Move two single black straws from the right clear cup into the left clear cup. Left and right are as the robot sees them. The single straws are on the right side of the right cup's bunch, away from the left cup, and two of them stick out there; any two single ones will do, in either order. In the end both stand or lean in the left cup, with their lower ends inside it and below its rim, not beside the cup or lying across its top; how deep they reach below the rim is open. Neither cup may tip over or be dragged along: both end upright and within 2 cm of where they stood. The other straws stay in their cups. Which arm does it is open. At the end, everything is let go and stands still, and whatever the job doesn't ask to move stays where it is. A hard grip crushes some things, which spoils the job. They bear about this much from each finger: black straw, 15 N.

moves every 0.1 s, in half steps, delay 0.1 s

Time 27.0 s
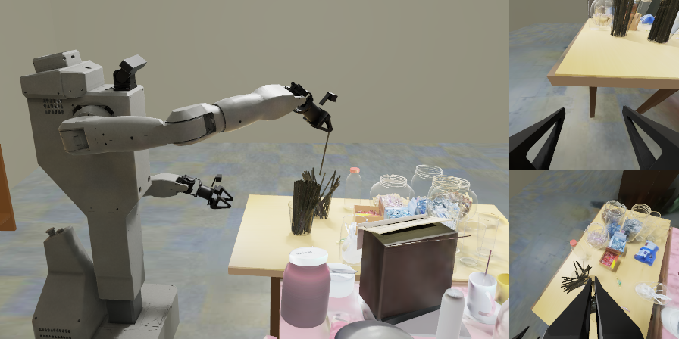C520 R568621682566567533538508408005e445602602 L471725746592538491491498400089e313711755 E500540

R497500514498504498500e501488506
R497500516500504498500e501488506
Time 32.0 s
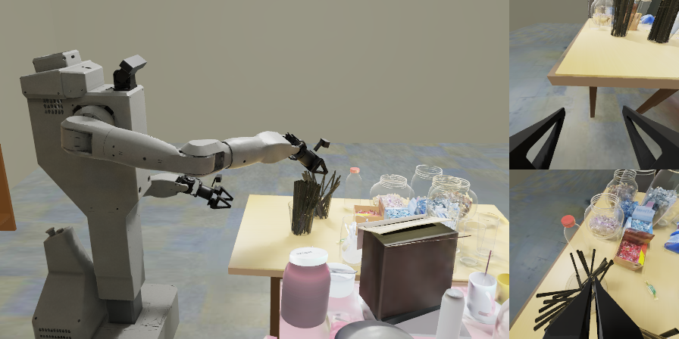C520 R570672701572564527531505405005e449633616 L471725746592538491491498400089e313711755 E500540

hold
hold
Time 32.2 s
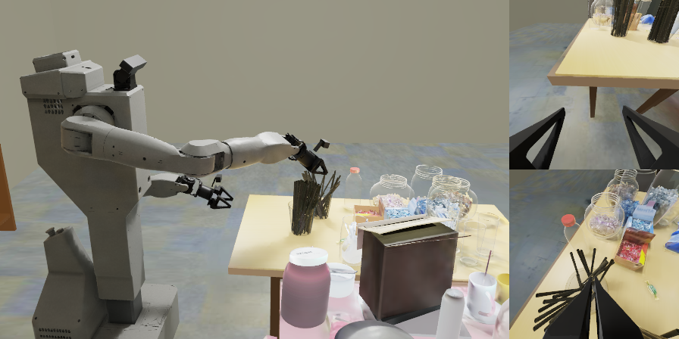C520 R570672701572564527531505405005e449633616 L471725746592538491491498400089e313711755 E500540

hold
R500500500500500500515
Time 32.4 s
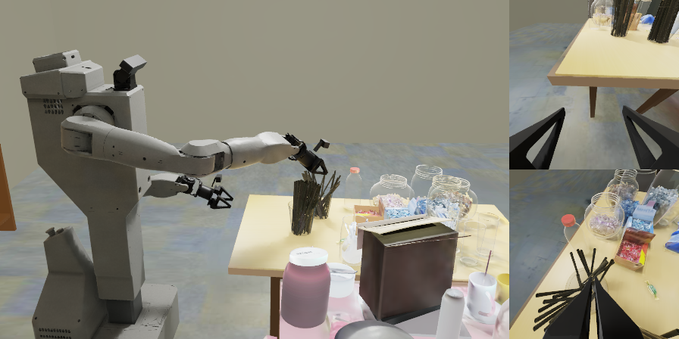C520 R570672701572564527531505405005e449633616 L471725746592538491491498400089e313711755 E500540

R500500500500500500515
R500500500500500500509
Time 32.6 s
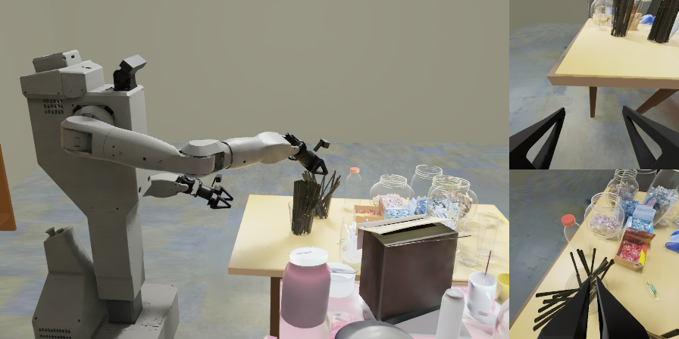C520 R570672701572564527531505405014e449633616 L471725746592538491491498400089e313711755 E500540

hold
hold
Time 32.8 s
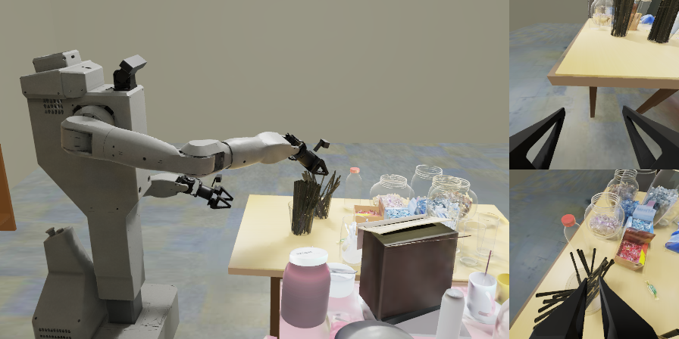C520 R570672701572564527531505405019e449633616 L471725746592538491491498400089e313711755 E500540

hold
R486482495
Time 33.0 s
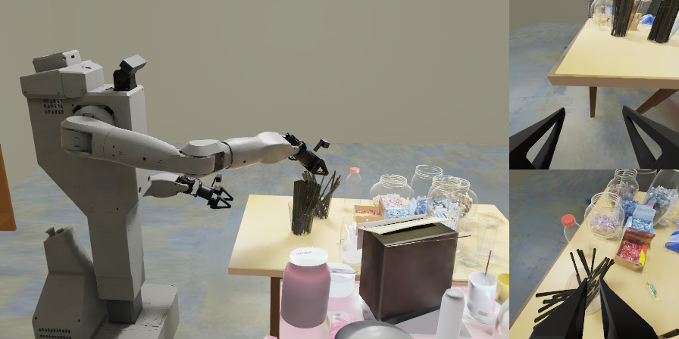C520 R570672701572564527531505405019e448633616 L471725746592538491491498400089e313711755 E500540

R473462488
R458434478
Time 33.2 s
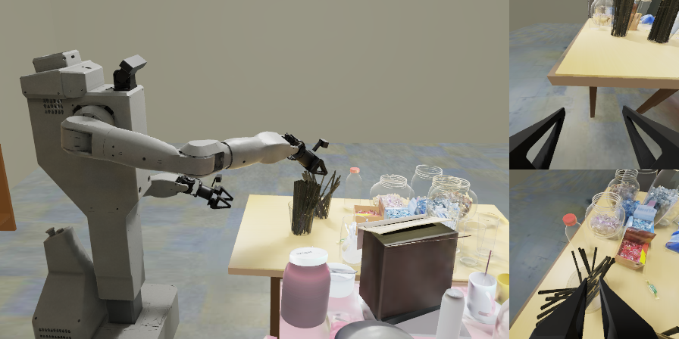C520 R568672702572564528532505405019e448633614 L471725746592538491491498400089e313711755 E500540

R451414468
R449404466e480480438
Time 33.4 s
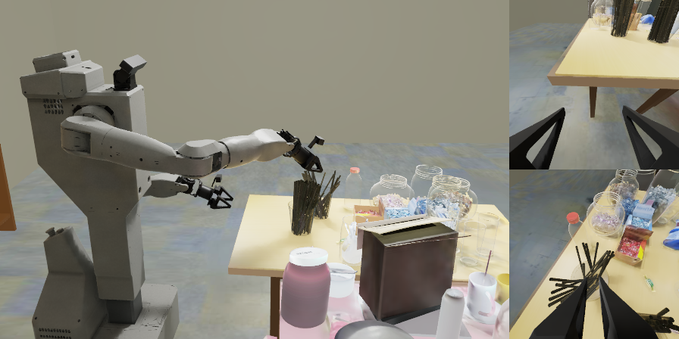C520 R562667700571565527532505405019e447632609 L471725746592538491491498400089e313711755 E500540

R451408470e481480443
R460440480
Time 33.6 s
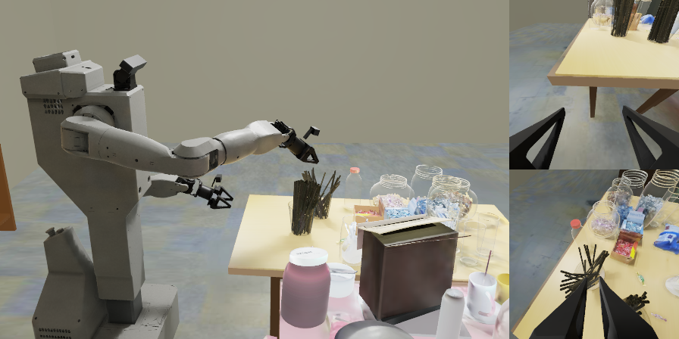C520 R558656697572564527531505405019e445629603 L471725746592538491491498400089e313711755 E500540

R468464485
R485480491
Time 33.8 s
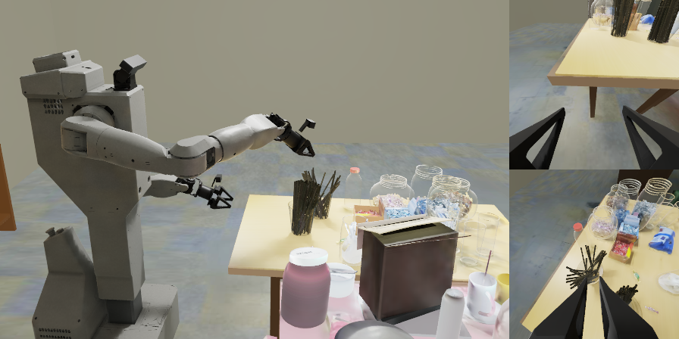C520 R554650696572563528531505405019e444627600 L471725746592538491491498400089e313711755 E500540

R496492496
R500498498
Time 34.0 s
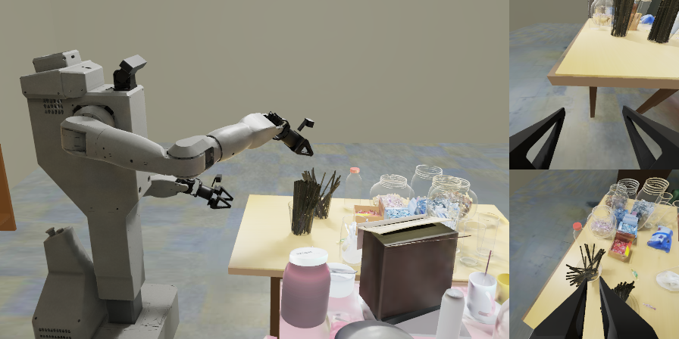C520 R553649694572564527531505405019e443627598 L471725746592538491491498400089e313711755 E500540

hold
hold
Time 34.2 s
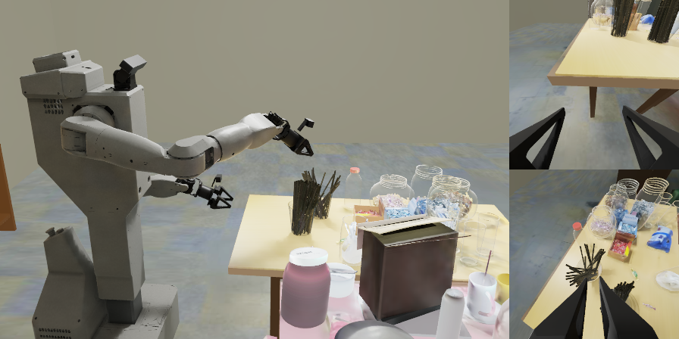C520 R553649694572564527531505405019e443627598 L471725746592538491491498400089e313711755 E500540

hold
hold
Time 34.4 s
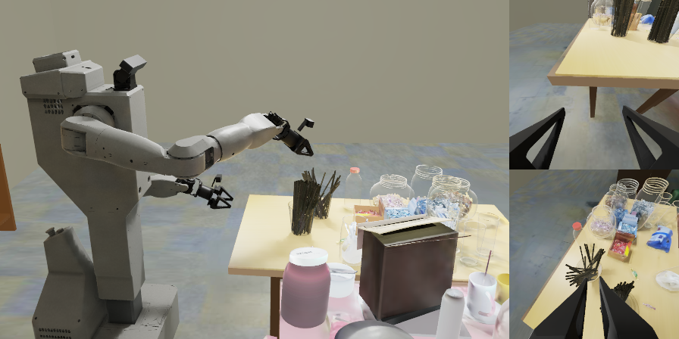C520 R553649694572564527531505405019e443627598 L471725746592538491491498400089e313711755 E500540

hold
hold
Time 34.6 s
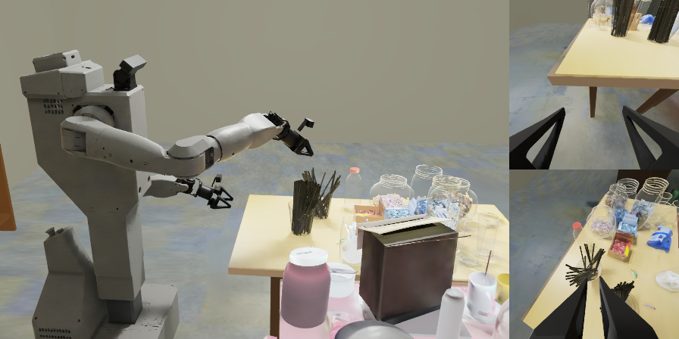C520 R553649694572564527531505405019e443627598 L471725746592538491491498400089e313711755 E500540

hold
hold
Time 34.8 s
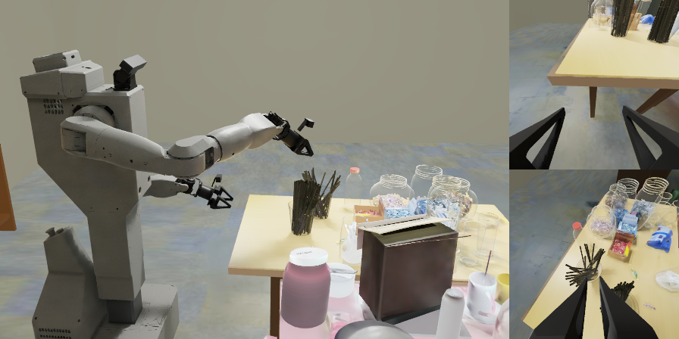C520 R553649694572564527531505405019e443627598 L471725746592538491491498400089e313711755 E500540

hold
hold
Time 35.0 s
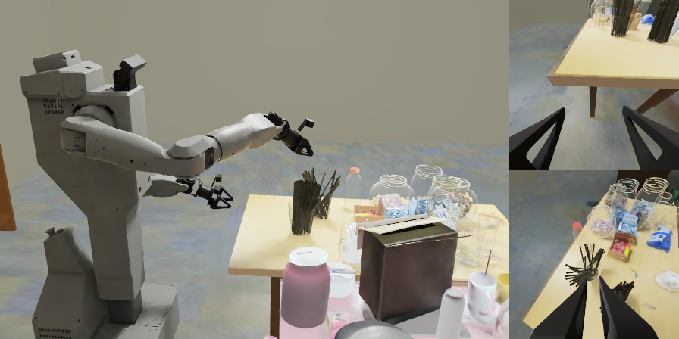C520 R553649694572564527531505405019e443627598 L471725746592538491491498400089e313711755 E500540

hold
hold
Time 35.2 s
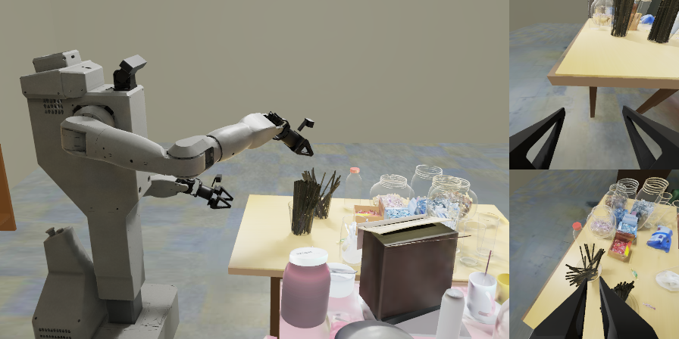C520 R553649694572564527531505405019e443627598 L471725746592538491491498400089e313711755 E500540

done
